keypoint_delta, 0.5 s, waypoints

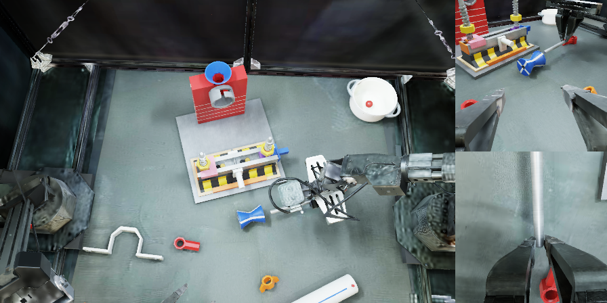R 199 895 215, -17 99 -3, -26 -1 97, 7. L -63 833 -3, 51 7 86, 86 -5 -50, 56. Camera 943, 0 93 36, 100 0 0

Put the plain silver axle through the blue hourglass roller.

R492512501499500503502500489 L500500500504500498496501502
